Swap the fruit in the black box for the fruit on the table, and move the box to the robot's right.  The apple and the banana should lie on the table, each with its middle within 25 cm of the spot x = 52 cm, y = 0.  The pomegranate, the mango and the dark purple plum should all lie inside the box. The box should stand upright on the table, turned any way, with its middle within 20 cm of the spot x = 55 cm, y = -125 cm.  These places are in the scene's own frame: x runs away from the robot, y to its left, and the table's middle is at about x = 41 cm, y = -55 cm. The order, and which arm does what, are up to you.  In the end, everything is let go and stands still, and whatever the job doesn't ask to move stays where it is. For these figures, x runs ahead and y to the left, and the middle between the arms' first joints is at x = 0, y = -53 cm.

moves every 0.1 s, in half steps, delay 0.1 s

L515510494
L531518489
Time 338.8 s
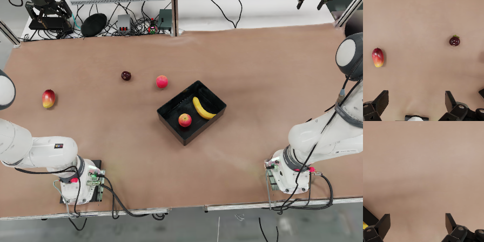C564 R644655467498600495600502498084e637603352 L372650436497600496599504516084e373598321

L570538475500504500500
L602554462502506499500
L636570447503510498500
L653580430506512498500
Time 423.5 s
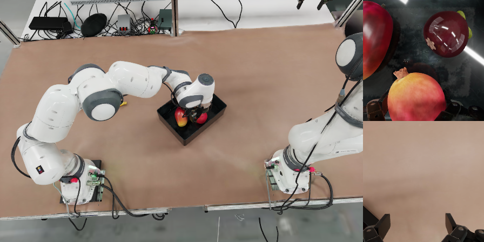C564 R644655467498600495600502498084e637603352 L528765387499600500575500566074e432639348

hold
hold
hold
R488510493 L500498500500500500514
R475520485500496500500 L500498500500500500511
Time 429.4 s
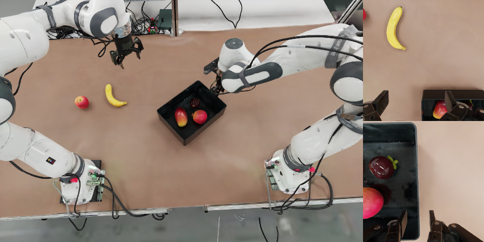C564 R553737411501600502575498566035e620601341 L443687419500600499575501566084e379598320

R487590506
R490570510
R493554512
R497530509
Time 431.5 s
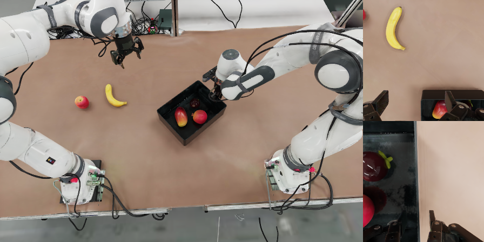C564 R553751410500600500575500566035e617605352 L443687419500600499575501566084e379598320

hold
hold
hold
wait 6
R502500499499498498464
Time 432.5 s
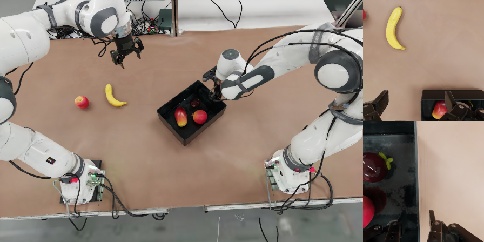C564 R553751410500600500575500566035e617605352 L443687419500600499575501566084e379598320

R502500499499498498464
R502500499499498498465
R502500499499500498480
R502500499499500498495
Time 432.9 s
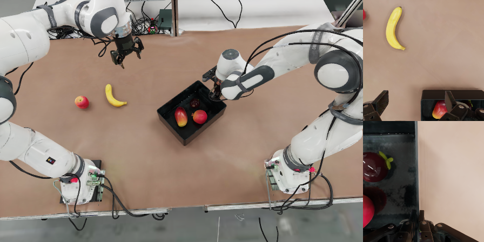C564 R552751411500600500574500567005e617605352 L443687419500600499575501566084e379598320

R502500499499500498495
R502500499499500498495
hold
hold
hold
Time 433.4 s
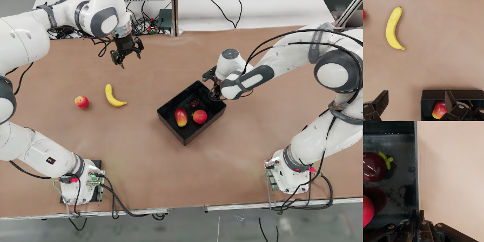C564 R552751411500600500574500567004e616605352 L443687419500600499575501566084e379598320

hold
R503488498
R503476498
R523470506
R542464515
R574464527
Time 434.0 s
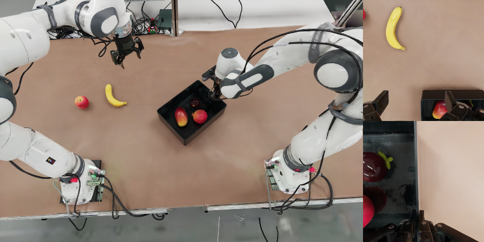C564 R553750411501600499574500567004e617605352 L443687419500600499575501566084e379598320

R601464538
R629468548
R648472552
R662474554505504504496
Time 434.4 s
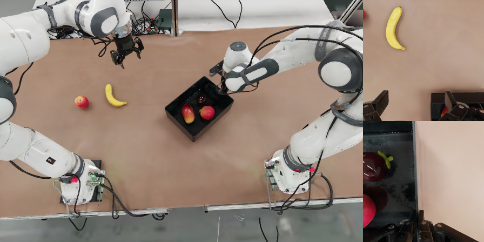C564 R565748418502600498573500568004e620604351 L443687419500600499575501566084e379598320

R665476555505504504496
R662476557505504504496
R659476559506504506496
R654478560506504506496
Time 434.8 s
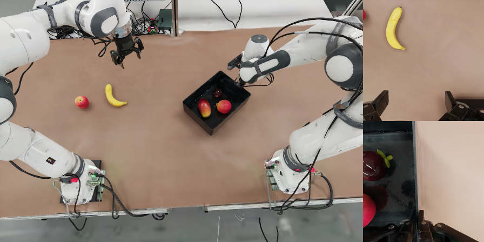C564 R590748428503600497573500568004e626603350 L443687419500600499575501566084e379598320

R652478561506504506496
R650478565506504506496
R648478569506504506496
R647480574504504507496
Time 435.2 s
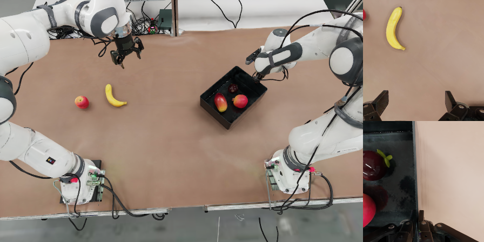C564 R615747437503600498573499568004e632603352 L443687419500600499575501566084e379598320

R645484578504504507496
R644490584503502508496
R643494587503502508496
R644496588503504508496
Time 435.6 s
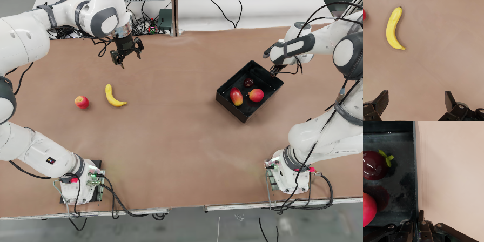C564 R639746446503600498573499568004e637604356 L443687419500600499575501566084e379598320

R644496588503504505496
R647494589503504505495
R645494590504504507496
R639494587504502507496
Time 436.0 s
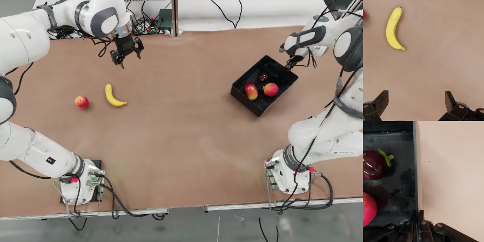C564 R663746456503600498573499568004e644609364 L443687419500600499575501566084e379598320

R633496586504502507496
R616498578504502507496
R601498571504504507496
R581498563506504506496
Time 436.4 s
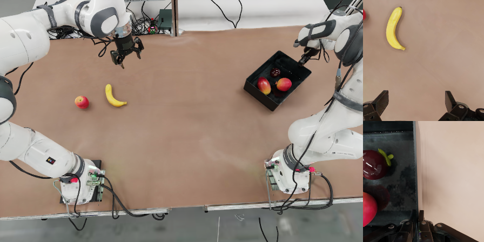C564 R684747465503600497573500568004e651616371 L443687419500600499575501566084e379598320

R567498556506502506496
R552498549506502506496
R545498542507502507496
R536500536507504507496
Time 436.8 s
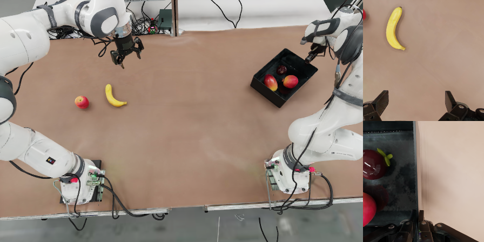C564 R694748471503600497573500568004e655621376 L443687419500600499575501566084e379598320

R531502532507504507496
R521506527506502506496
R512508525508502504496
R507504522508502504496
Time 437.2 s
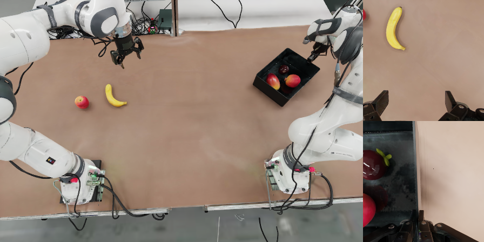C564 R698750473502600496574501568004e658624378 L443687419500600499575501566084e379598320

R506500520508502504496
R505496518508502504496
R505496518508502504496
R505496518508502504496
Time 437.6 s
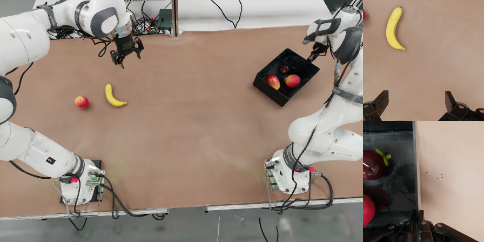C564 R699751473502600496574501568004e658625379 L443687419500600499575501566084e379598320

R505496518508502504496
R505494518508502504496
R504494517508502502496
R503496512506502501496
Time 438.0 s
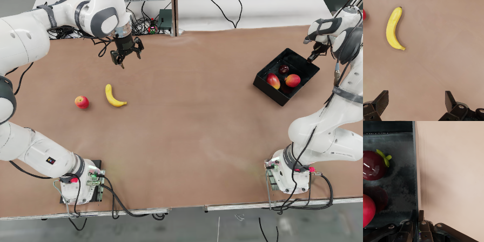C564 R699750474500600497574502568004e658625379 L443687419500600499575501566084e379598320

R500498507
R498500504
R497502502
R497502502
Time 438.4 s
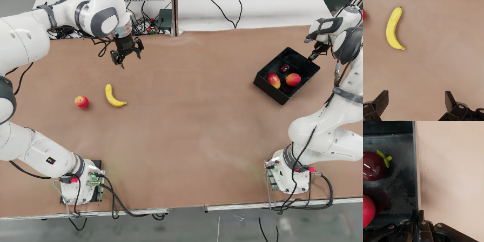C564 R700750476500600499574501567004e659625379 L443687419500600499575501566084e379598320

R496502501
R496502501
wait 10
R499500496500500500532
R499500496500500500532
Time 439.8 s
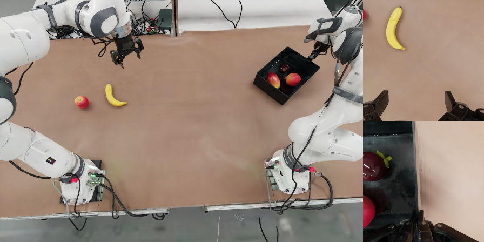C564 R699750476500600500574500567004e658625379 L443687419500600499575501566084e379598320

R499500496500500500532
R500502493498500501521
R502502492497500499509
R502502492
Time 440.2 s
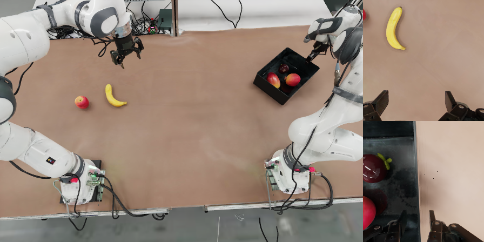C564 R699750477500600501574500567036e658625379 L443687419500600499575501566084e379598320

R502502492
R502500492
R500500493
R501498494
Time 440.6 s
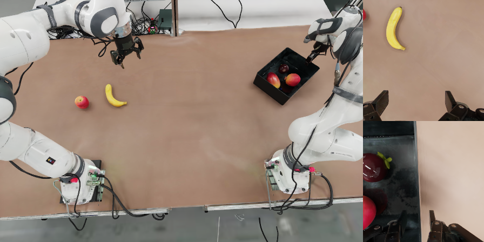C564 R699750476500600500574500567036e659625379 L443687419500600499575501566084e379598320

R502498496
R502498496
R501480497
R502464499
R502424499500500500540
R503390501500500500540
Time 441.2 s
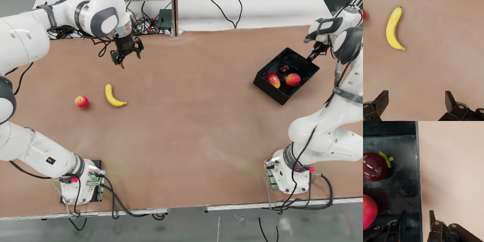C564 R699749476500600499574501567036e658624378 L443687419500600499575501566084e379598320

R503350501502500499540
R503324501502500499535
R502318499501500497524
R502320499501500497512
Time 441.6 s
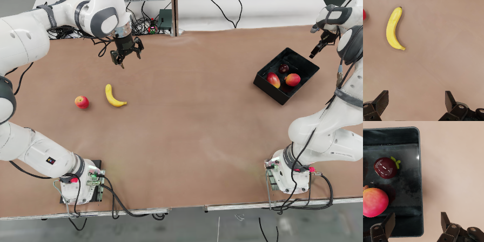C564 R699729476499600500574501567077e656618373 L443687419500600499575501566084e379598320

R504350499
R507378503
R508414504
R509438506
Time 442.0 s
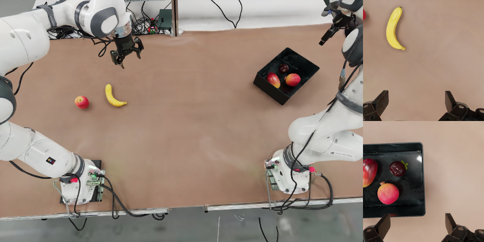C564 R698706475499600500574500567084e653612366 L443687419500600499575501566084e379598320

R510466508
R511482505
R511492505
R511494505
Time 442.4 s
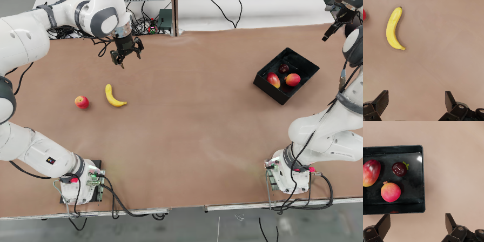C564 R698701475499600500574501567084e653612365 L443687419500600499575501566084e379598320

R511494505
R511494505
R509494506
R506498506
R503500505
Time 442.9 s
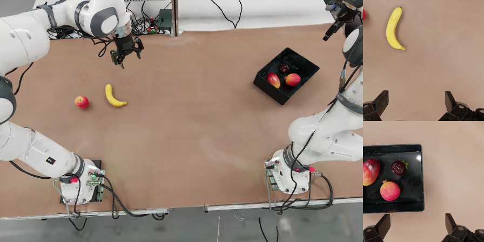C564 R699700475500600500574500567084e653612365 L443687419500600499575501566084e379598320

R502504503
R501504504
R499504503
hold
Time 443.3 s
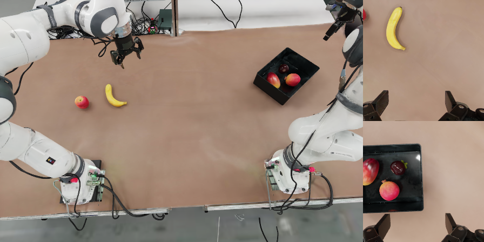C564 R699700476500600500574500567084e653612366 L443687419500600499575501566084e379598320

hold
hold
hold
hold
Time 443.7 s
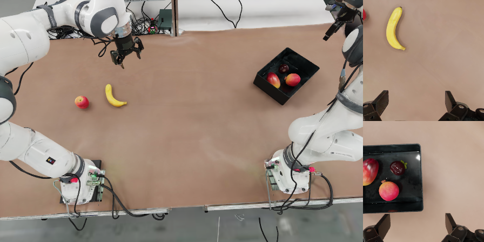C564 R699700476500600500574500567084e653612366 L443687419500600499575501566084e379598320

hold
hold
hold
hold
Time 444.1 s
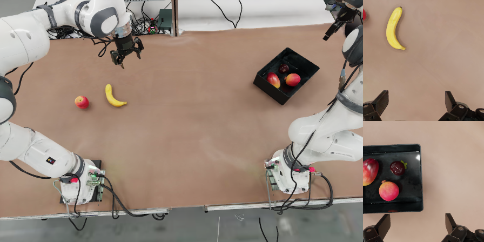C564 R699700476500600500574500567084e653612366 L443687419500600499575501566084e379598320

hold
hold
hold
hold
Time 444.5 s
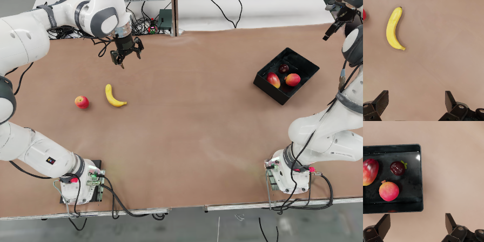C564 R699700476501600500574500567084e653612366 L443687419500600499575501566084e379598320

hold
hold
hold
hold
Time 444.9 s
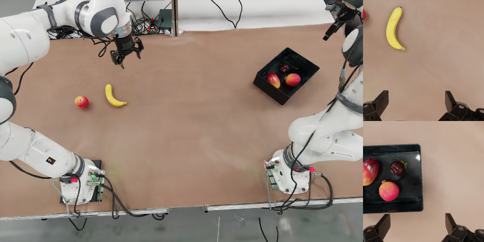C564 R699700476501600500574500567084e653612366 L443687419500600499575501566084e379598320

done
